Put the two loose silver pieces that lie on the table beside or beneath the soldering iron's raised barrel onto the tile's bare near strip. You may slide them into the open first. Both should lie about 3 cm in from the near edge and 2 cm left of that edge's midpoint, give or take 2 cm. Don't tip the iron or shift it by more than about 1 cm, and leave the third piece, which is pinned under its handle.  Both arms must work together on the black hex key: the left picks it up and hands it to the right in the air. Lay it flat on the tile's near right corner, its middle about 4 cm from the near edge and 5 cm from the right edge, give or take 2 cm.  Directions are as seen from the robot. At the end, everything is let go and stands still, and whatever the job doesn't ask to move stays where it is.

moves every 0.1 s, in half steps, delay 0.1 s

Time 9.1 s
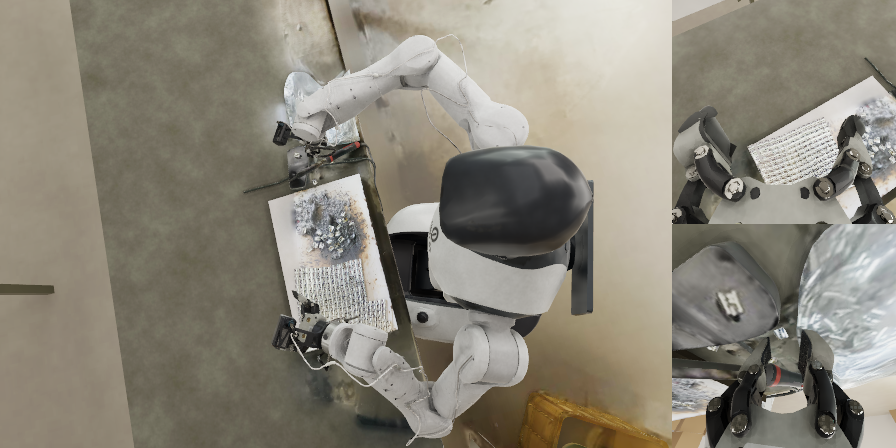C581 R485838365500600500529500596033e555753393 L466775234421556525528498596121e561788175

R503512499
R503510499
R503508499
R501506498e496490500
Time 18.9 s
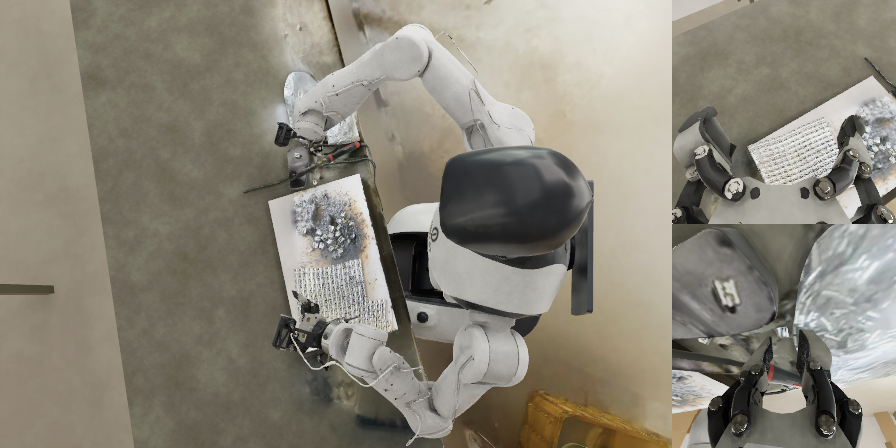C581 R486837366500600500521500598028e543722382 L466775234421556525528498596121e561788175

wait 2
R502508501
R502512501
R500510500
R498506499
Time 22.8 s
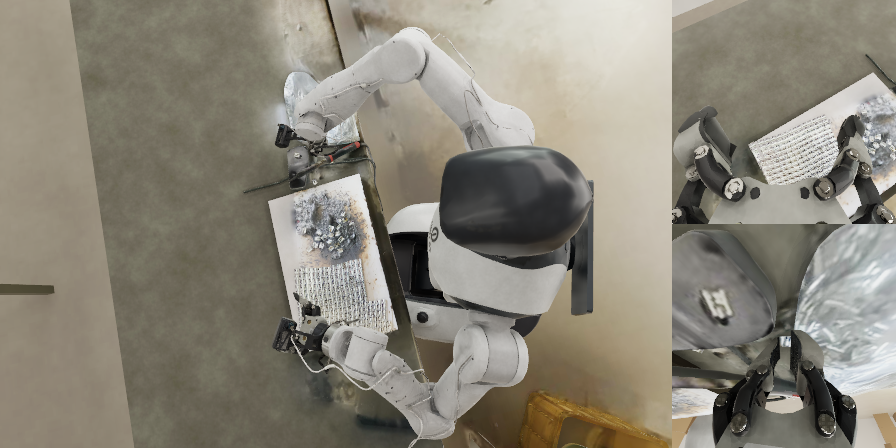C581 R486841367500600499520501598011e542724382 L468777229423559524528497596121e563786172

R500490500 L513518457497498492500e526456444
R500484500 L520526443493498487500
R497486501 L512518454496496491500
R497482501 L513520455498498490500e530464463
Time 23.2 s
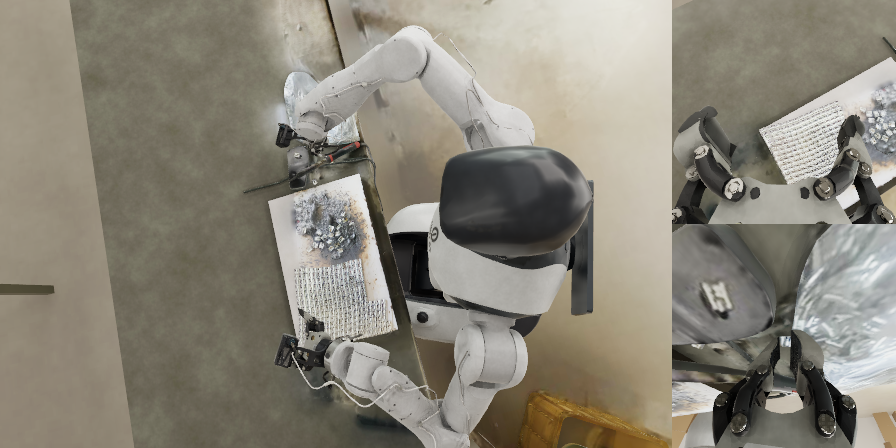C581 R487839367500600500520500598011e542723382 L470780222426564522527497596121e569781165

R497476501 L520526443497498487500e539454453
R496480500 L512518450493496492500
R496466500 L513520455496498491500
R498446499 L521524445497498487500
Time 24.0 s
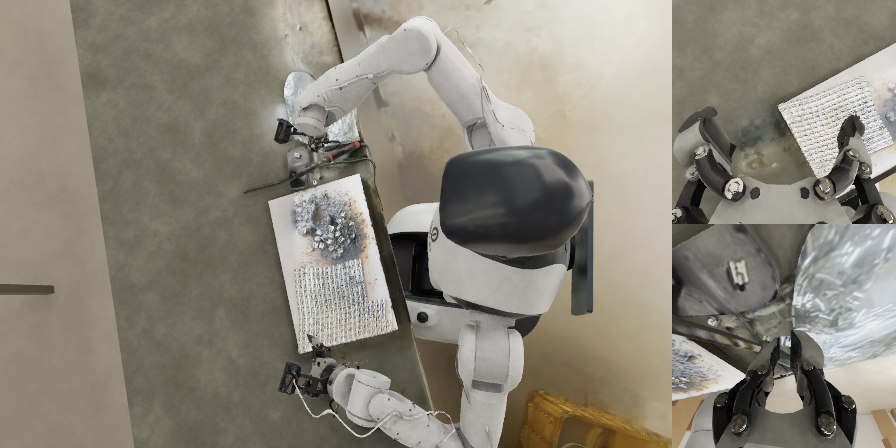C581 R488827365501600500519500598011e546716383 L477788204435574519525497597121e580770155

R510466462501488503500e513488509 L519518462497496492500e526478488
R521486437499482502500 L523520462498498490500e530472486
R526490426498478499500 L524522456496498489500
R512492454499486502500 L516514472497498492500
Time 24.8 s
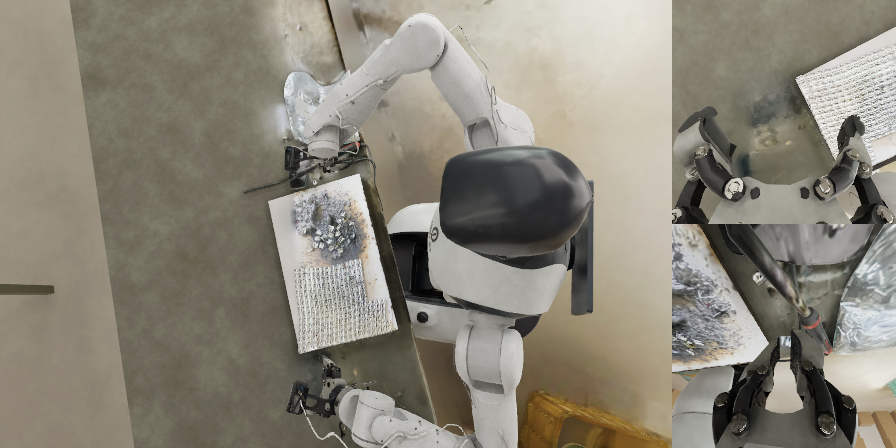C581 R496821345500600500495500600011e547711381 L486795190445583515522497597121e591764152

R518498451498486499500 L521514477498498495500
R521498441500482500500 L530518472497498492500e530476495
R528498427500476500500 L536520469498498490500e533470492
R516500454500484500500 L522514478497500492500
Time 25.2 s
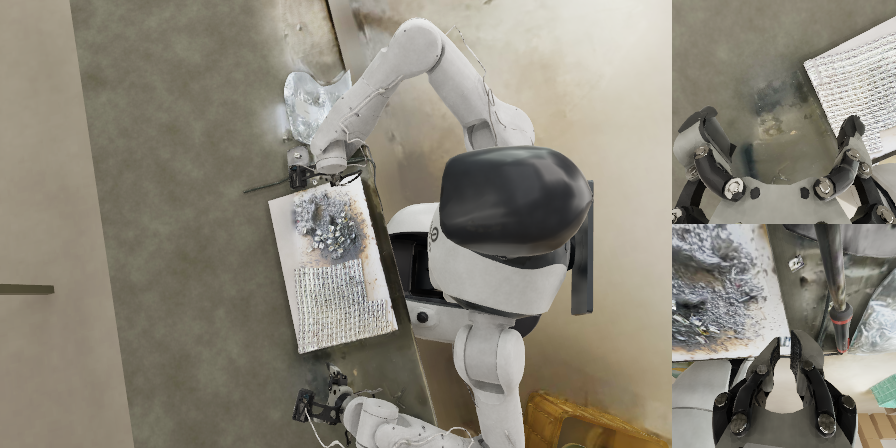C581 R500821335500600500485500599011e545711379 L491797186449585513521497598121e595763152

R516500454500486500500e489508490 L523514480497498492500
R521498441499482502500e485510486 L532516476497498492500
R531500424498476499500 L538518472497498492500e533478501
R519500453500486500500 L524512483498498495500e523468494
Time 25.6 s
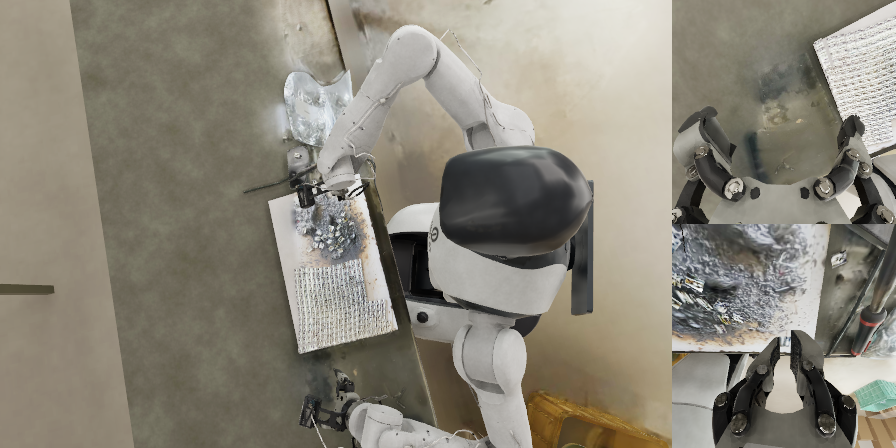C581 R504822325500600500473500596011e542712376 L496800181453588512520498598121e599760152

R516498454499486502500 L527512482497500492500
R522498442499482502500 L535514479498500490500
R530500428500476500500 L541518476498498490500
R519500453500484500500 L526512484e523472498
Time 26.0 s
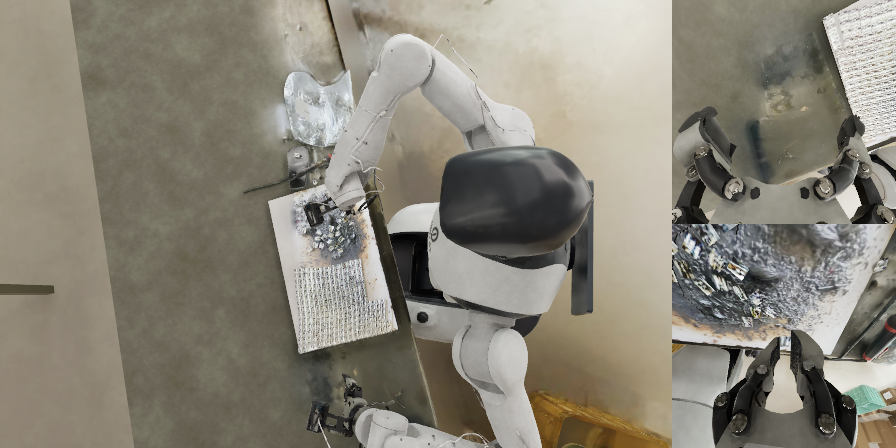C581 R508822314500600500462500592011e538712370 L502803177459590510520498598121e604757152

R517498453500486500500e484512479 L527512487498498495500e522464496
R521498439500482500500e479514470 L538516481496500491500
R530500426498478499500 L543518481498500490500
R519500453500486500500 L527510487
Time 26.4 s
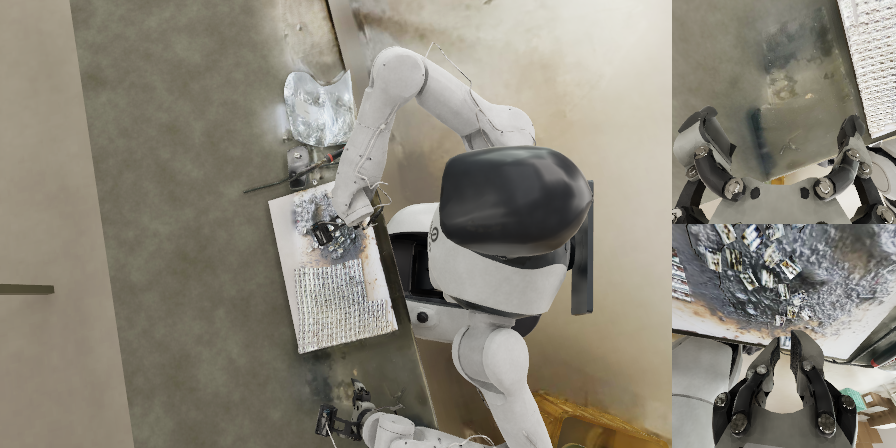C581 R513822303500600500451500587011e534714364 L509806174463592509519498598121e609753153

R519500453500486500500 L529510487498498495500e521470502
R522500442500482500500 L538514486497498492500e528462503
R529502429500476500500 L547518481496498489500
R516500454500486500500 L529512487
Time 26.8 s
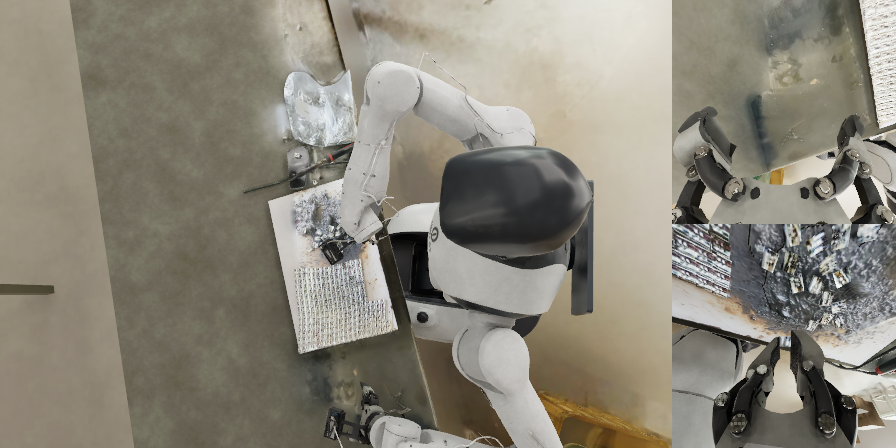C581 R517823293500600500441500580011e531715356 L516808171467594507518499598121e614749154

R518508455500488500500 L532512485498500495500
R521518444499488502500 L545516482497500492500e529476510
R524518443498486499500e484526456 L545516482498498490500e527474509
R519522458498492499500 L547516481498498490500
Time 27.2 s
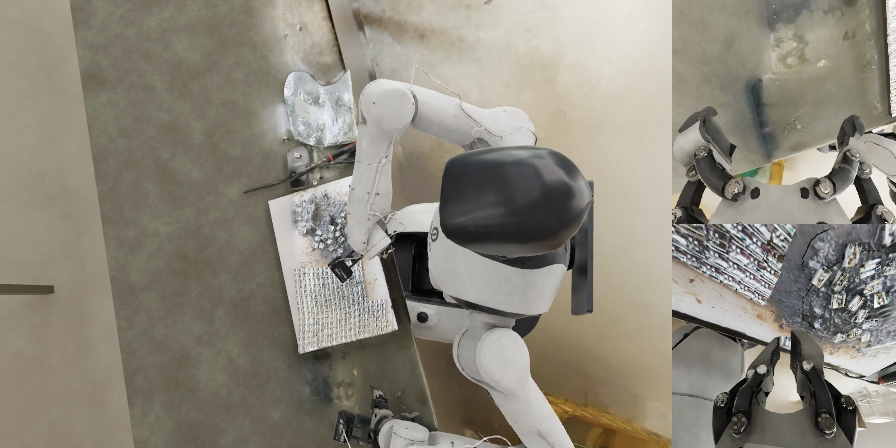C581 R521825283500600500433500574011e528717347 L523811168472596506517499598121e619747156

R513526469 L546516480498498490500
R513526473 L543516481497498492500
R505514485 L523508489
R503508490 L521506493498498495500
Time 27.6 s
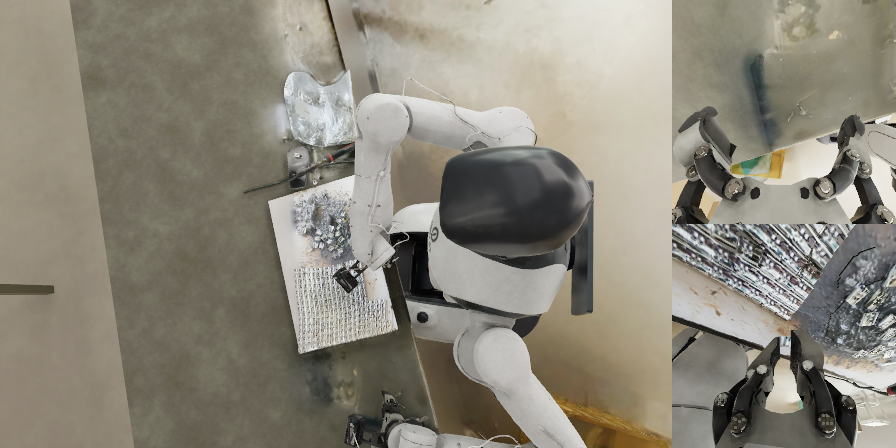C581 R525830277500600500431501573011e526722342 L531814164477597504516499599121e624744159

R500506491 L521506493
R502508492 L522508491498500495500
R503506495e500494482 L517506493
R503506495e502492483 L514506494
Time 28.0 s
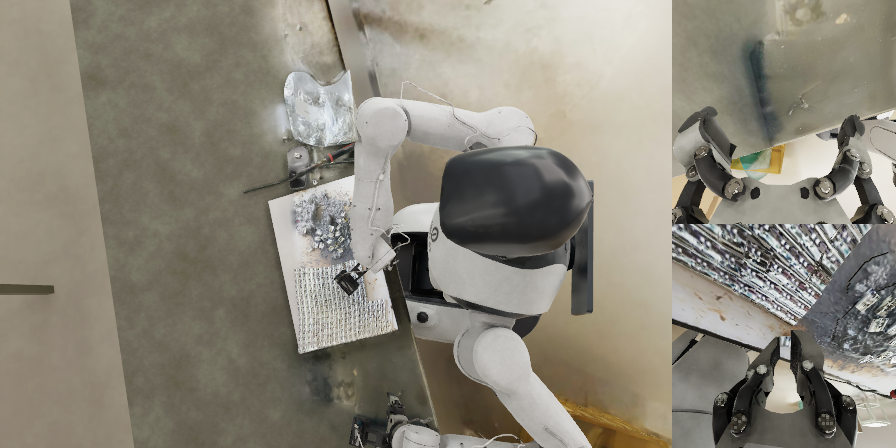C581 R525832276501600499432501573011e526724341 L535815163480598503516500599121e625744160

R497502496 L514504494499498497500
R497502496 L514504494
R500504496 L513504493
R501504494 L512504495499500497500
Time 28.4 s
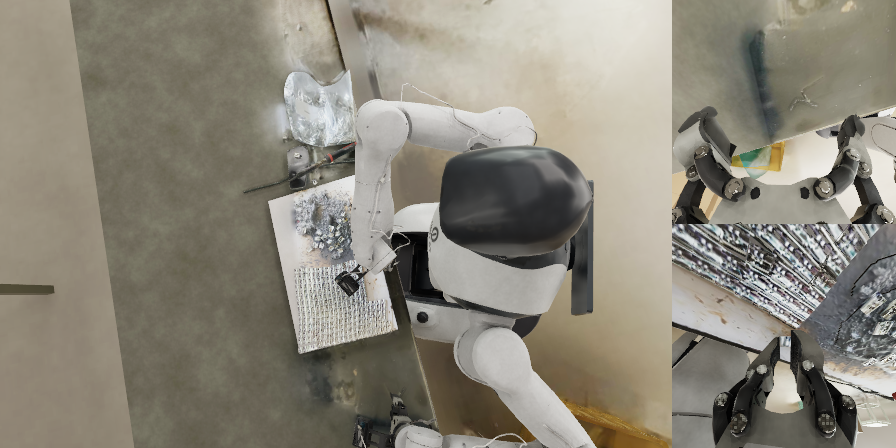C581 R525832275500600500431500573011e526723339 L537816162481598503516500599121e627743161

L506504496
L504502497
hold
hold
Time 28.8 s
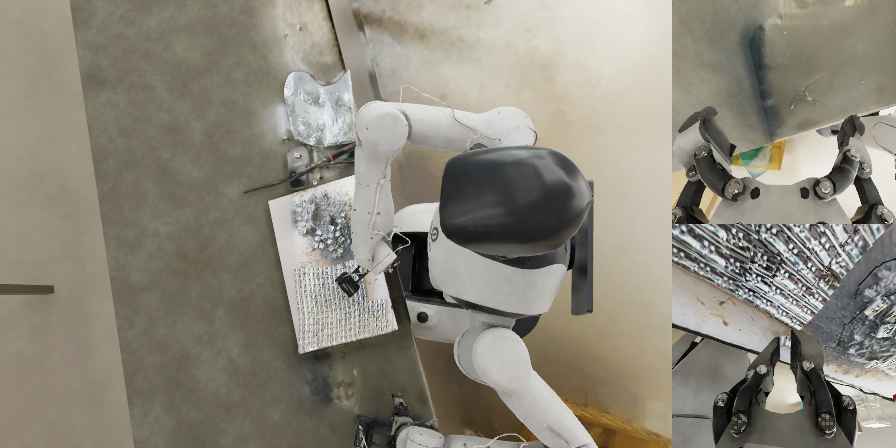C581 R525833275500600500431500573011e526723338 L538817162482598503515500599121e627743162

R500500500502500501540
R500500500500500500540
R500498500500500500540
R499498502500500500540
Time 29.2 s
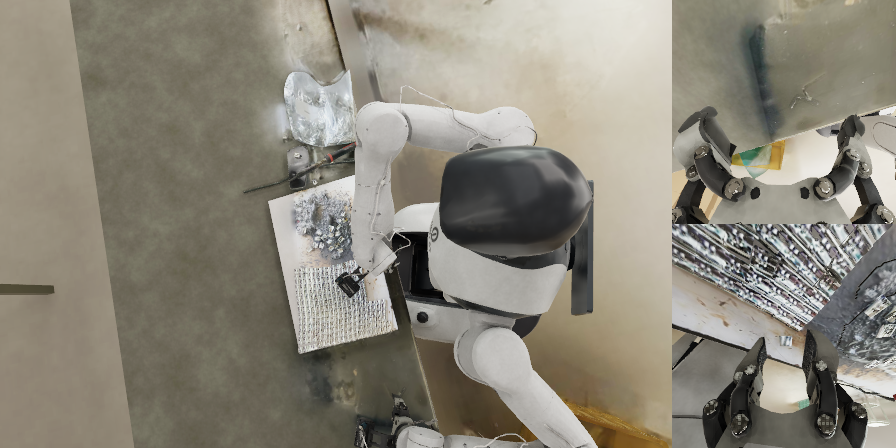C581 R525833274500600500431500573049e526723338 L538817162482598503515500599121e627743162

R500500500500500500537
R500500500500500500522
R500498500500500500507
hold
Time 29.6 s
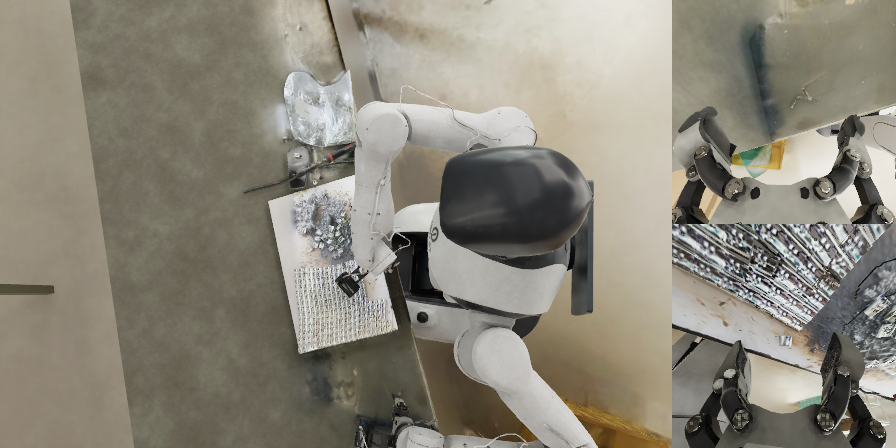C581 R525833274500600500432500573091e526723338 L538817161482598503515500599121e627743162

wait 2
R497456505
R495412511
R474424530497498510500
R466460550497498514500
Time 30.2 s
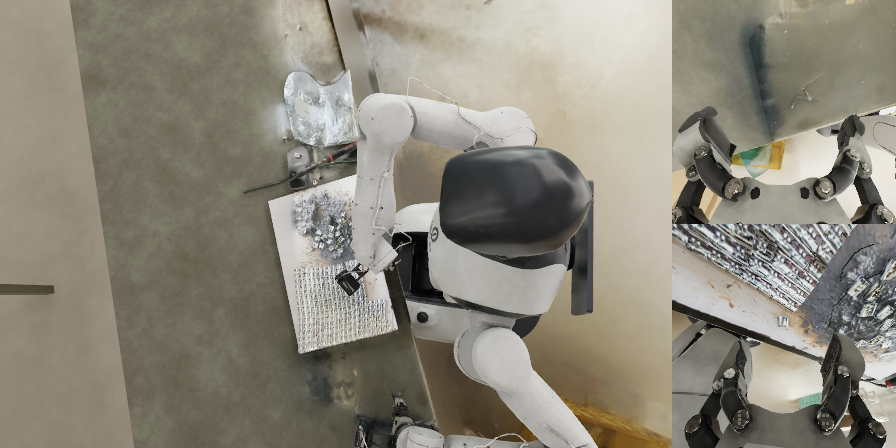C581 R525823277500600500431500573091e528717342 L538817161482598503516500599121e627743162

R467480562500498513500
R466488563499498511500
R465496565498498513500
R463500569500498513500
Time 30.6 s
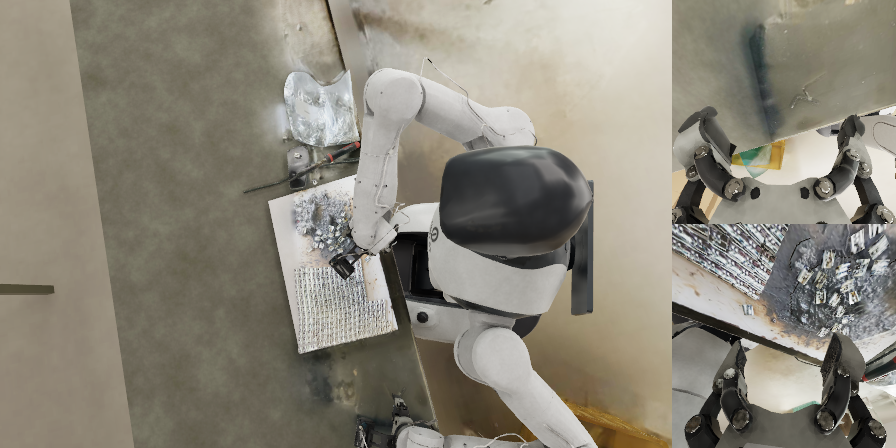C581 R517819290489599498430494572091e532711353 L538817161482598503516500599121e627743162

R481500542501500507500e512500539
R479498541499500506500e513504542
R474500552497498510500
R466500568498500513500
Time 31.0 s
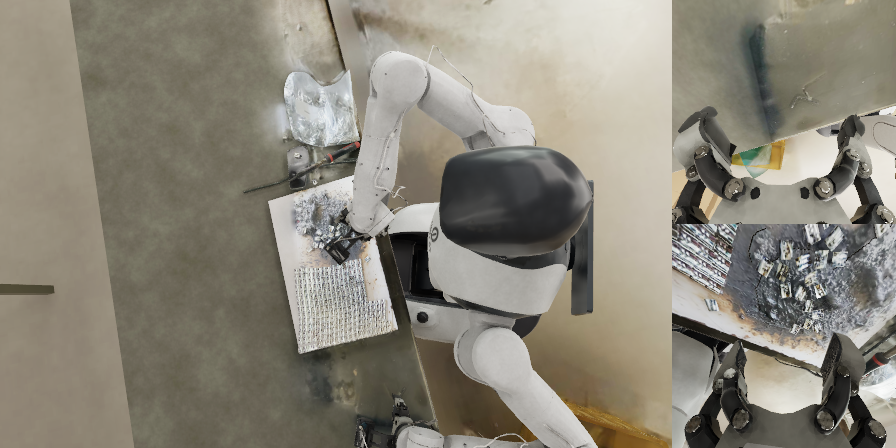C581 R512819298484599498430490571091e535710361 L538817161482598503516500599121e627743162

R481500542499500506500
R479498541501500507500
R471498553499496511500
R466498568498498513500e532504556
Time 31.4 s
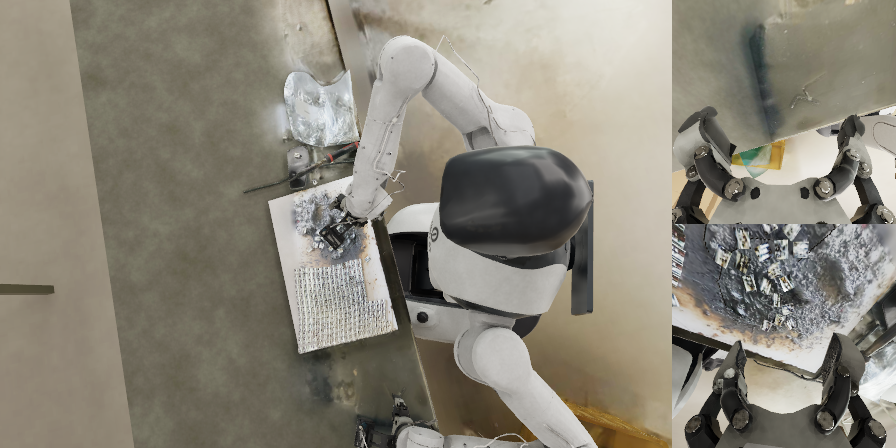C581 R507819308477597497430486570091e539708368 L538817161482598503516500599121e627743162

R480500544499500506500e521508539
R482500540499500506500
R471500553499498511500
R466500568499500511500
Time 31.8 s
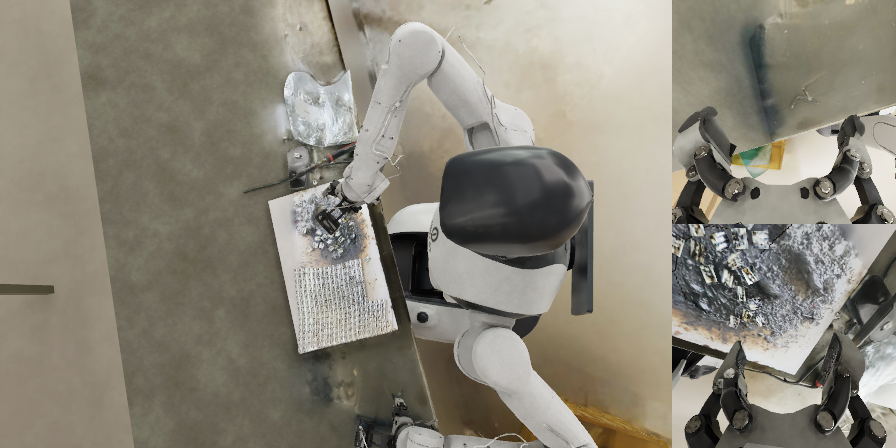C581 R500819320469595495430481569091e545709377 L538817161482598503516500599121e627743162

R481500542499500506500
R479498543500500509500e524510532
R470498555499498511500
R469500567499500511500
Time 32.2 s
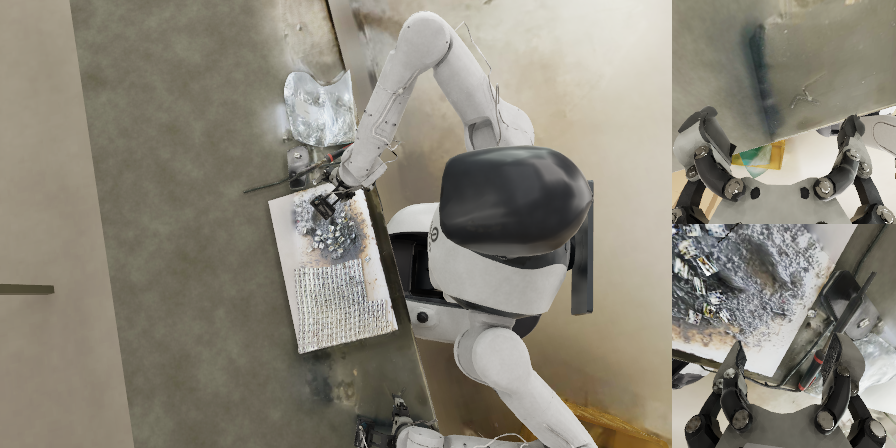C581 R495819330464593494431477568091e550709384 L538817161482598503516500599121e627743162

R477498542498500508500
R479498543498500508500
R470498555499498511500
R463500569501500512500
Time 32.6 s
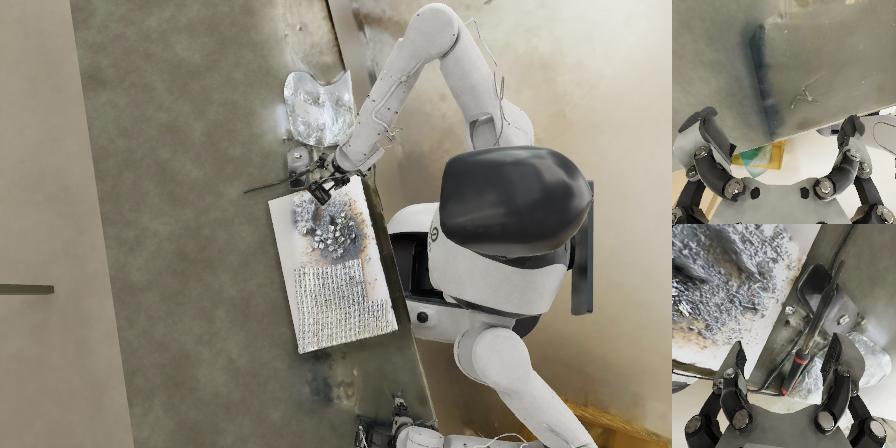C581 R491819338458591493431474568091e555710389 L538817161482598503516500599121e627743162

R479500543501502507500e523518525
R475506541498500508500e519524525
R467514544497498510500
R466518555500500509500
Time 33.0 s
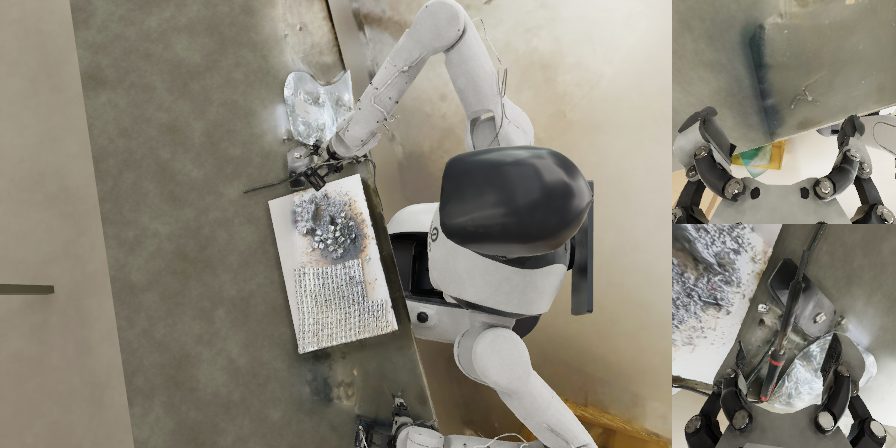C581 R484819348452587492433469567091e559713394 L538817161482598503516500599121e627743162

R482514531
R488522510
R488530496499500502500
R487530494e481526497
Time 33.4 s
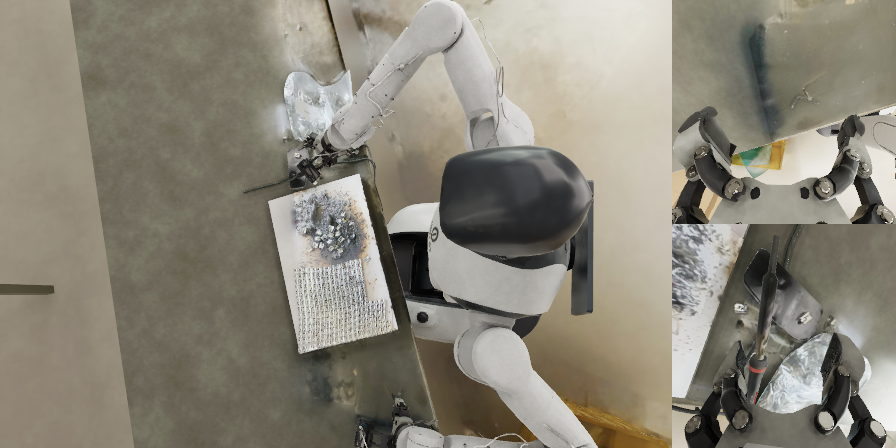C581 R480823353449586492434467567091e559716395 L538817161482598503516500599121e627743162

R490526497
R494516499
R495512497
R492510494
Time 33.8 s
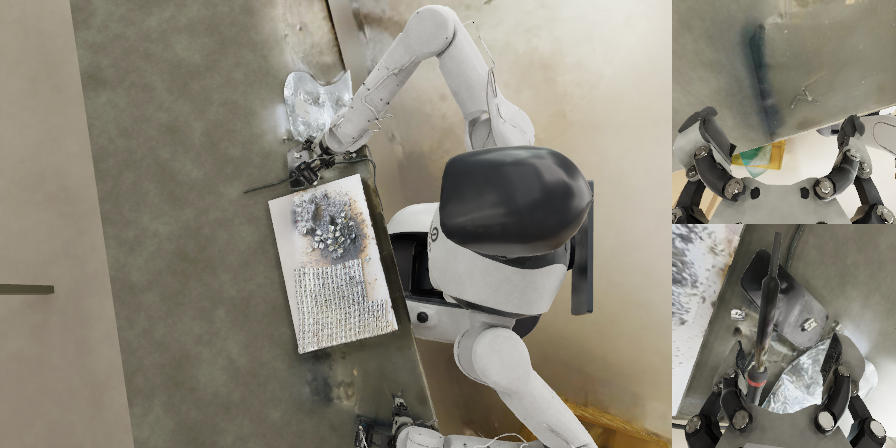C581 R478827352449585492434467567091e556720394 L538817161482598503516500599121e627743162

R495512493
R496512494
R496512496
R494512495
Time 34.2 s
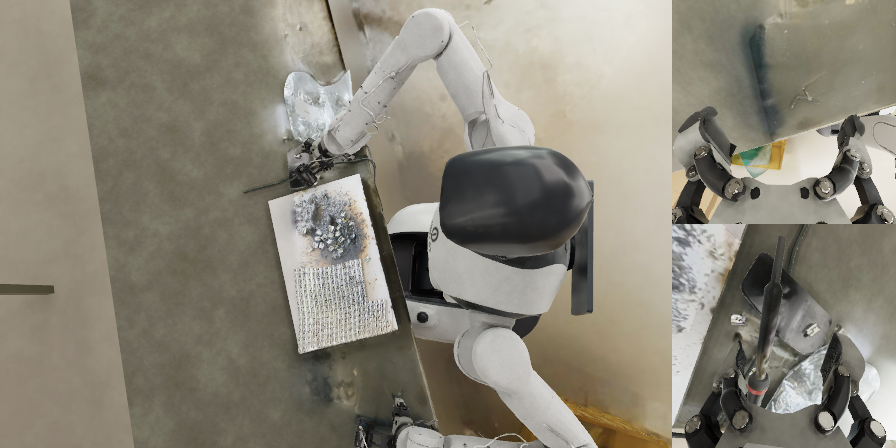C581 R477829351449585492434467567091e554721393 L538817161482598503516500599121e627743162

R496508496
R499504497
hold
hold
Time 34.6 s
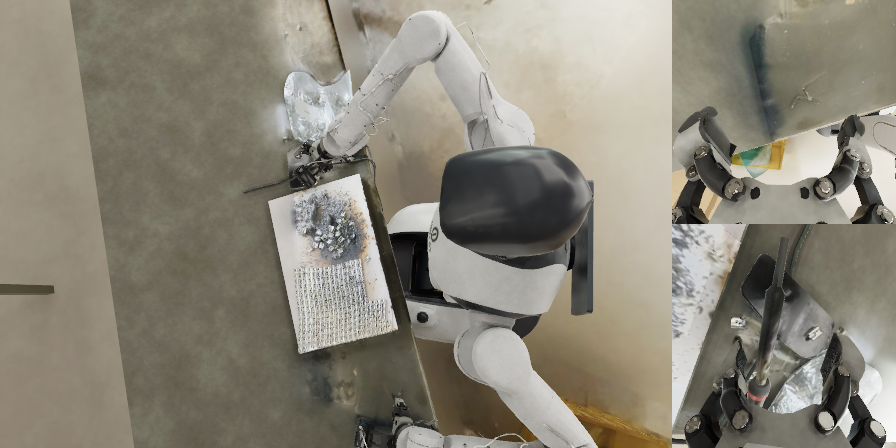C581 R477830351449585492434467567091e553721392 L538817161482598503516500599121e627743162

hold
R496504498
R497510496
R497510496
R497510496
R496510496
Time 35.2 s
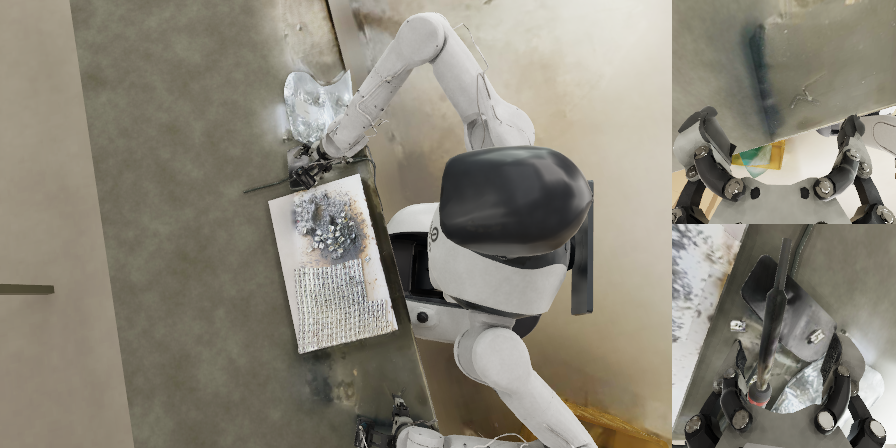C581 R476832350449585492434467567091e552722391 L538817161482598503516500599121e627743162

R497512496
R498510495
R496510494
R496508496
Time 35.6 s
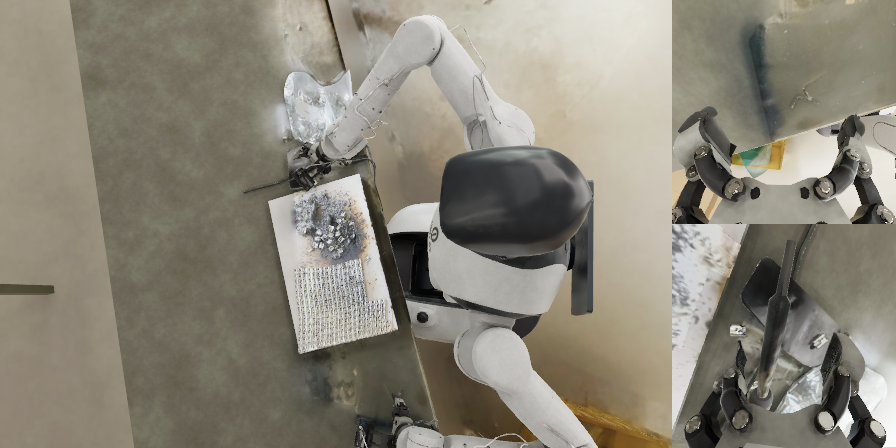C581 R476834350449585492434467567091e550724391 L538817161482598503516500599121e627743162

R496508496
R495508493
R495508493
R496506496
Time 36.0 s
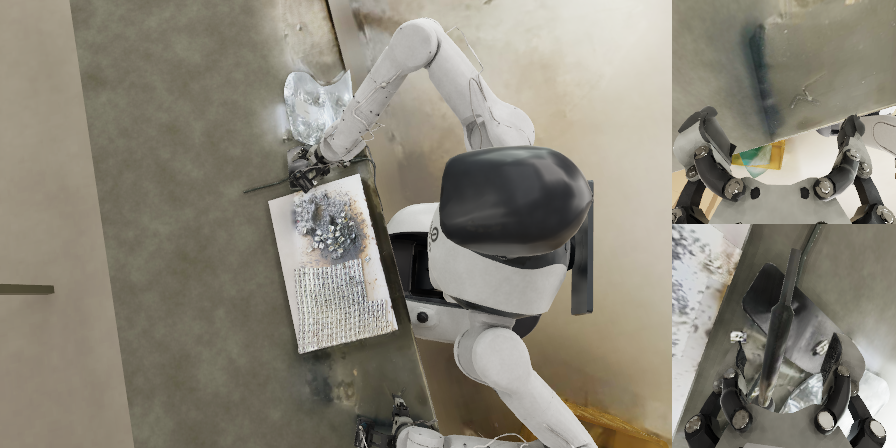C581 R474836348449585492434467567091e549725389 L538817161482598503516500599121e627743162

R497506496
R497504496
R497504496
R496502498
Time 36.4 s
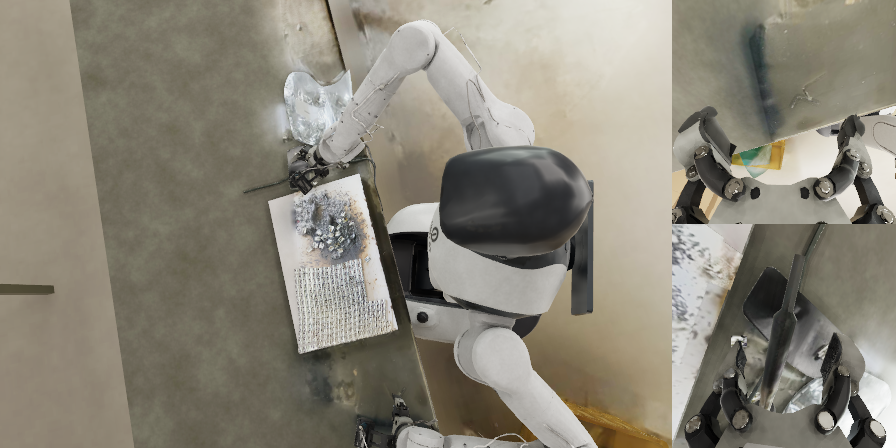C581 R474837348449585492434467567091e548725389 L538817161482598503516500599121e627743162

R497504496
R497504496
R499504497
R500500500
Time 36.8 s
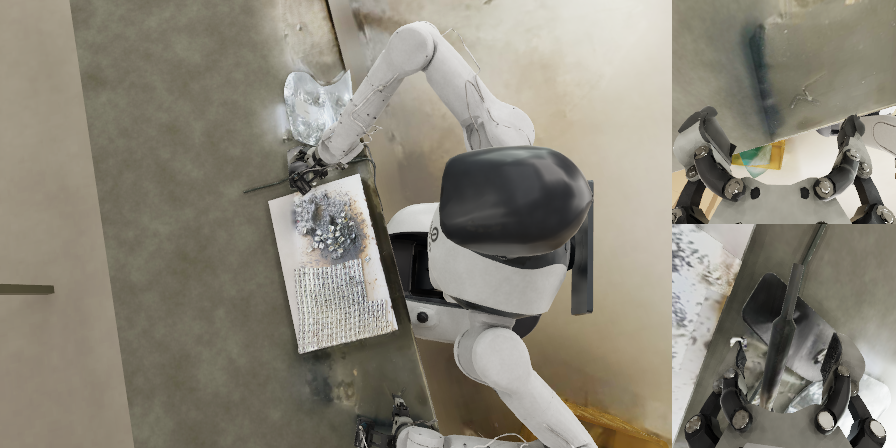C581 R473837347448585492434466567091e547726388 L538817161482598503516500599121e627743162

R500500500
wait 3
R502502501
R502506501
R505504503
R512504504
R522504509
R530504513
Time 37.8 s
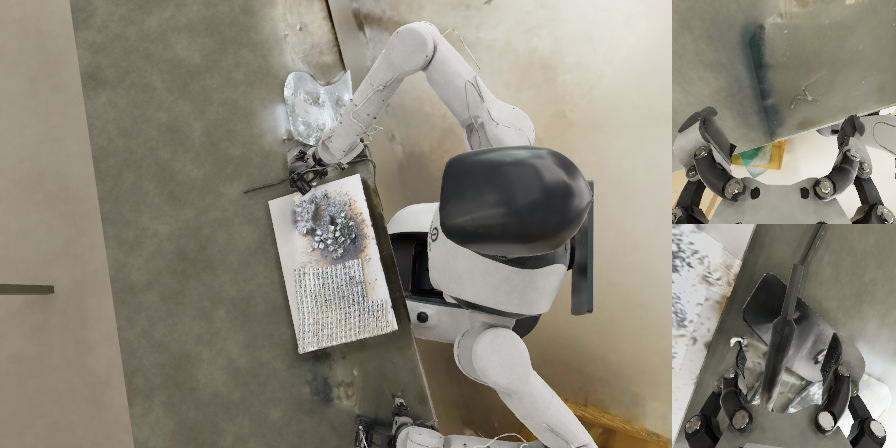C581 R473837347448585491434466567091e548726389 L538817161482598503516500599121e627743162

R533504514
R533504514
R533504514
R533504514
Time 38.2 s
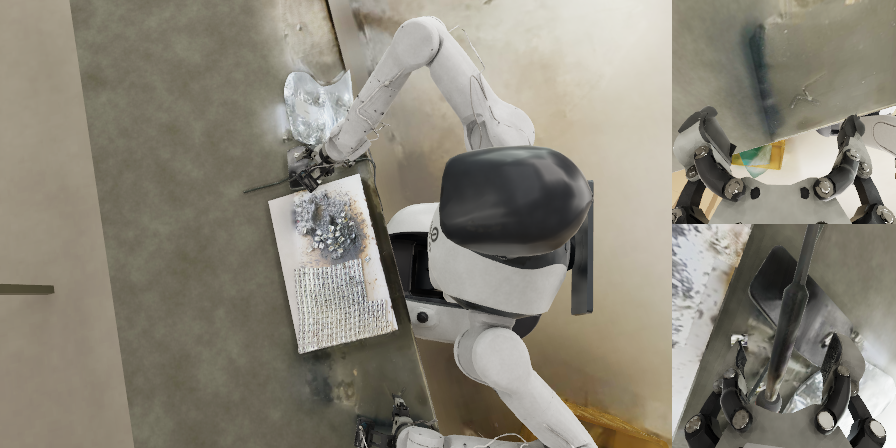C581 R479837350448585491434466567091e551725391 L538817161482598503516500599121e627743162

R535504515
R535504515
R533504514e528506521
R533504514e530508521
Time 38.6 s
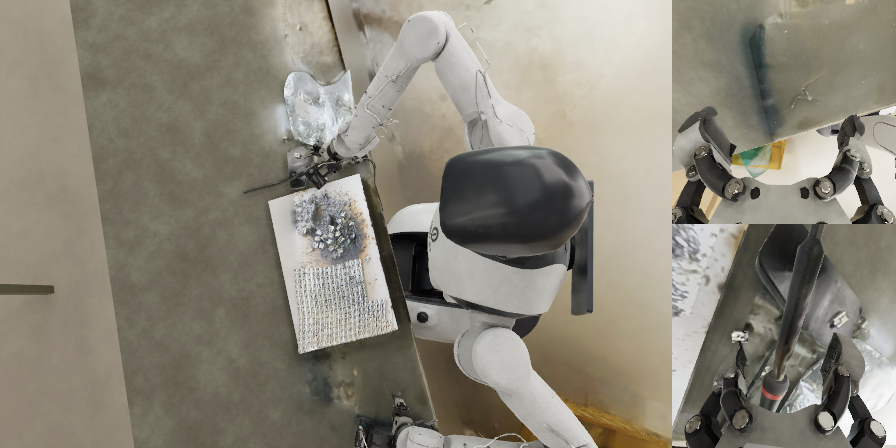C581 R485837352448585492434466567091e555724395 L538817161482598503516500599121e627743162

R530502513
R531502513
R531502513
R531502513
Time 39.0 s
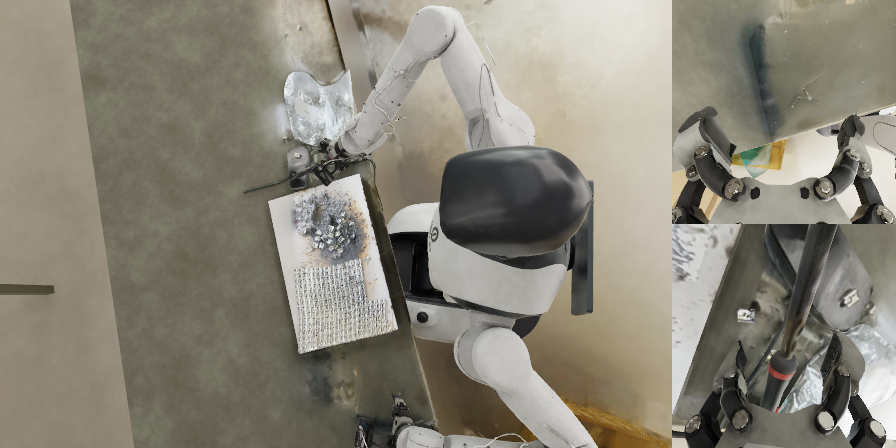C581 R491837355448585491434466567091e561725398 L538817161482598503516500599121e627743162

R528502512
R523502512
R513496506
R505492503
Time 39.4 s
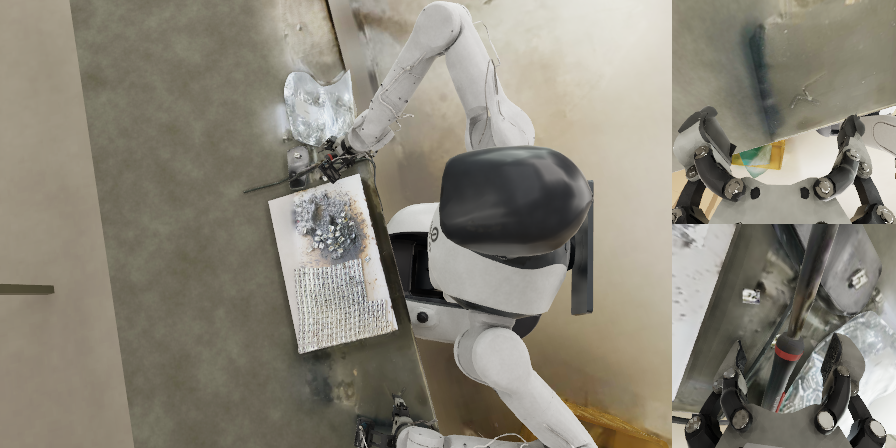C581 R495837357448585492434467567091e564725400 L538817161482598503516500599121e627743162

R502482501
R502476501
R500468500
R500464500
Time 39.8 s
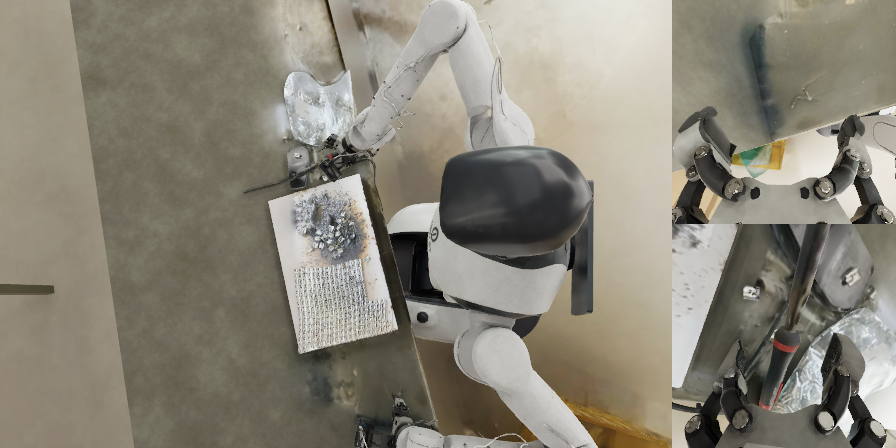C581 R495834357449586492434467567091e567723401 L538817161482598503516500599121e627743162

R500454500e536494513
R498446499e542496514
R495462497
R495484497
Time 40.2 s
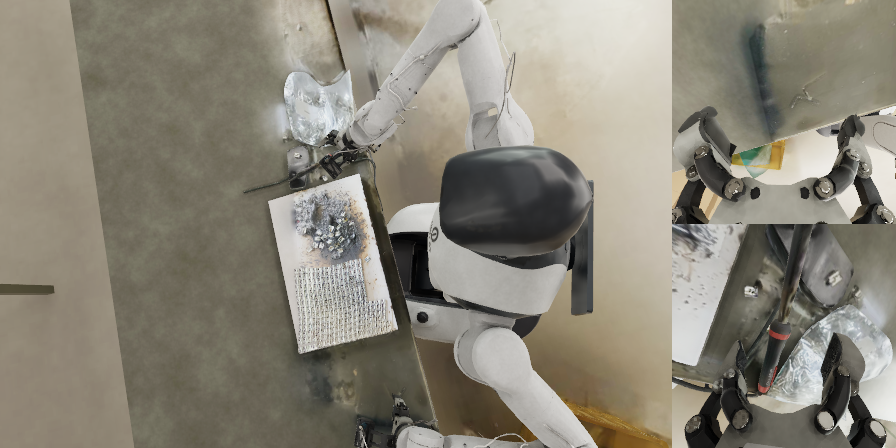C581 R496826357449586492434467567091e572721403 L538817161482598503516500599121e627743162

hold
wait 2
R478510491
R459520484
R469518487
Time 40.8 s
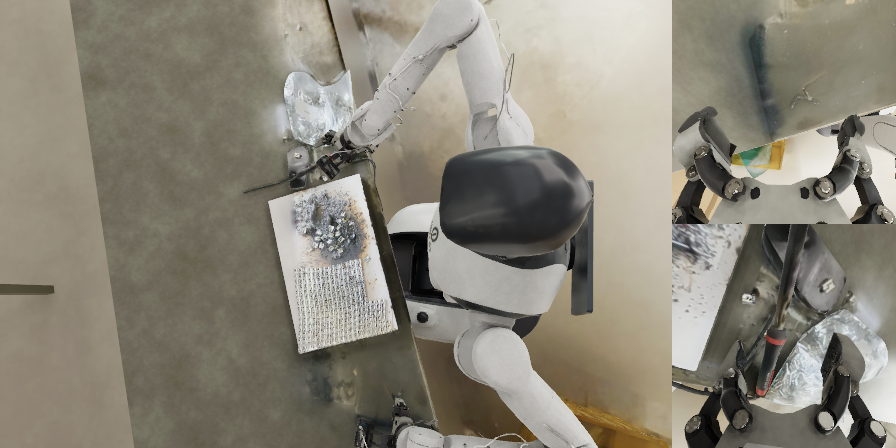C581 R492826356448585492434467567091e571721402 L538817161482598503516500599121e627743162

R477518488
R472516488
R472516488
R478514491
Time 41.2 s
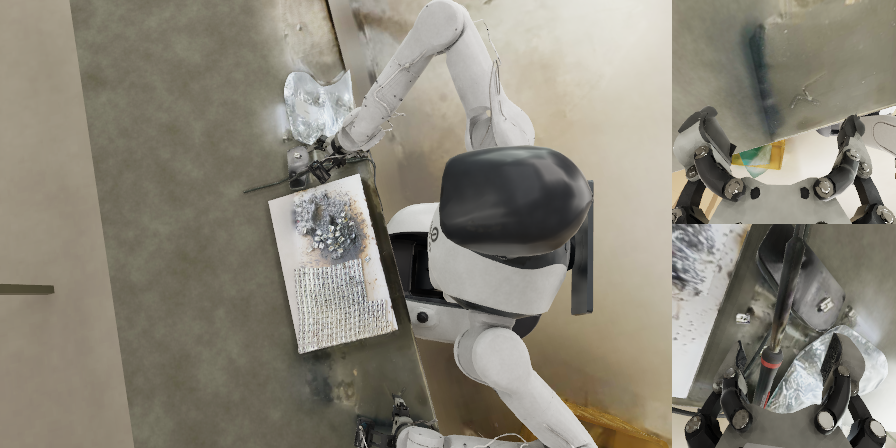C581 R487829353449585492434467567091e563722399 L538817161483598503516500599121e627743162

R487508494
R489506495
R487506494
R487506494
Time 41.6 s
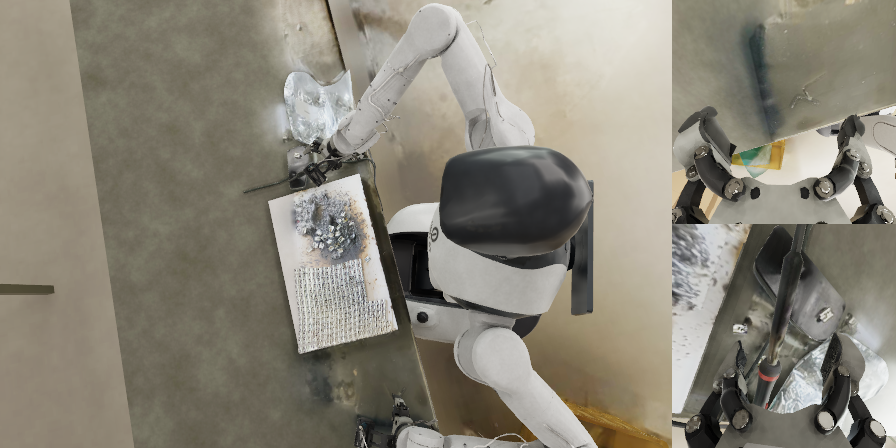C581 R484830352449585492434467567091e559723397 L538817161483598503516500599121e627743162

R489506495
R488508496e492512498
R488508496
R493506496
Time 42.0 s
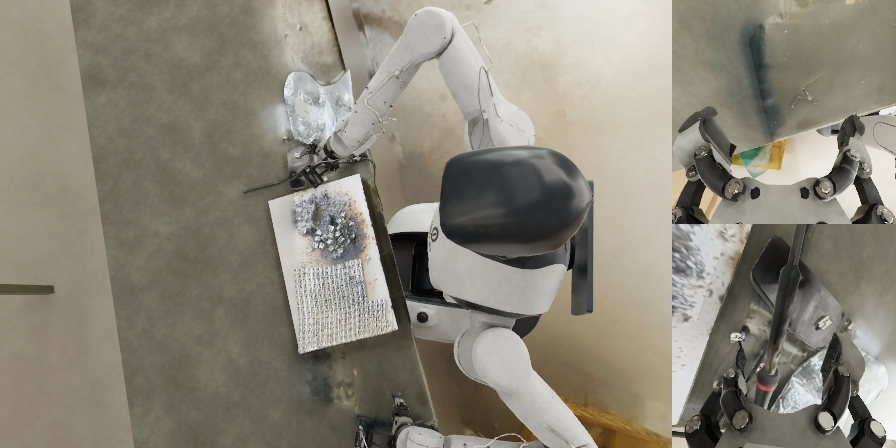C581 R481832351448585492434467567091e557724396 L538817161483598503516500599121e627743162

R497502496
hold
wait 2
R501506498
R501512498
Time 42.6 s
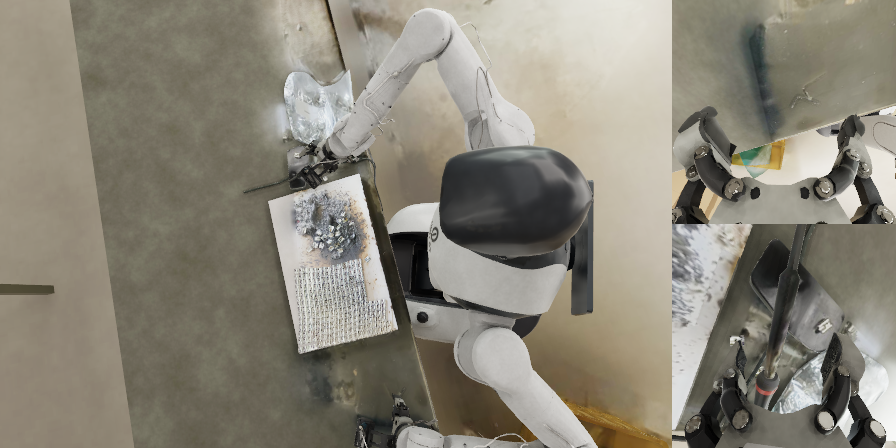C581 R481832351449585492434467567091e556725395 L538817161483598503516500599121e627743162

R501512498
R499512497
R499512497
R499508497
